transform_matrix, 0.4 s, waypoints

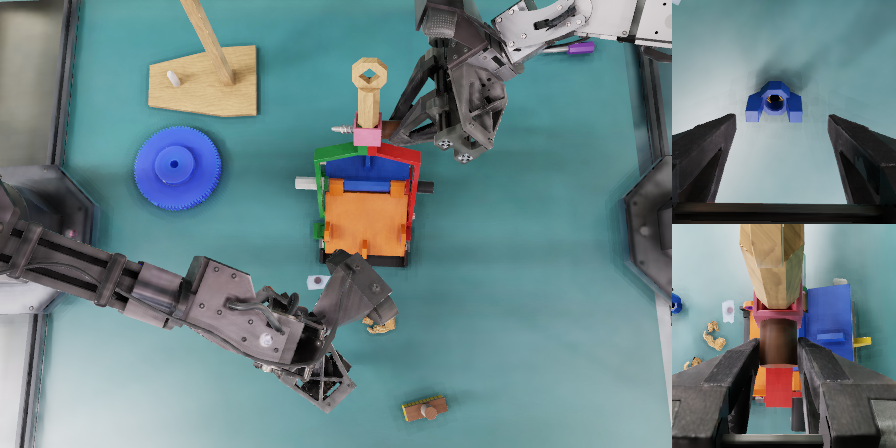R 88 -48 194, -21 71 -67, 94 -4 -33, 19. L -147 68 46, 0 -1 -100, -74 -67 1, 49. Camera -156 -7 792, 22 4 -97, 0 -100 -5
right matrix: 0.260 0.943 -0.209 0.088 0.701 -0.035 0.712 -0.048 0.664 -0.332 -0.670 0.194; gripper: 0.019
left matrix: 0.671 -0.742 -0.005 -0.147 -0.742 -0.671 -0.011 0.068 0.005 0.011 -1.000 0.046; gripper: 0.049

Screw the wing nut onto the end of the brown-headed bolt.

right matrix: 0.261 0.942 -0.210 0.088 0.701 -0.036 0.712 -0.048 0.664 -0.333 -0.670 0.194; gripper: 0.000
left matrix: 0.673 -0.740 -0.003 -0.145 -0.740 -0.673 0.001 0.073 -0.003 0.001 -1.000 0.024; gripper: 0.050
